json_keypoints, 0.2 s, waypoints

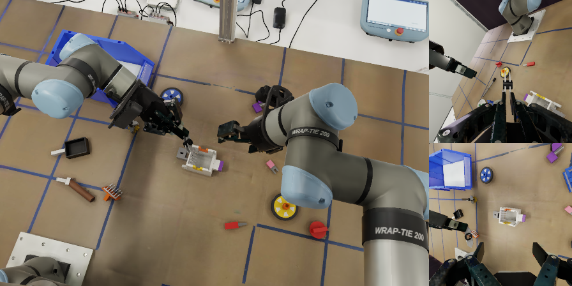R 474 -127 302, -3 46 -89, 4 -89 -46, 87. L 480 12 287, -27 -79 -55, -44 61 -66, 11. Camera 256 -122 972, 30 7 -95, 22 -98 0
{"right": {"points": [477.0, -181.8, 408.2, 471.9, -79.1, 326.4, 475.8, -174.1, 277.1]}, "left": {"points": [512.0, 106.5, 353.2, 473.4, 21.2, 276.6, 486.9, 2.3, 297.0]}}

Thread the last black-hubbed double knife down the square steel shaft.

{"right": {"points": [452.3, -148.0, 399.5, 448.7, -24.4, 355.2, 467.4, -97.5, 279.1]}, "left": {"points": [512.3, 106.6, 353.4, 475.9, 18.0, 280.3, 484.7, 5.8, 293.6]}}
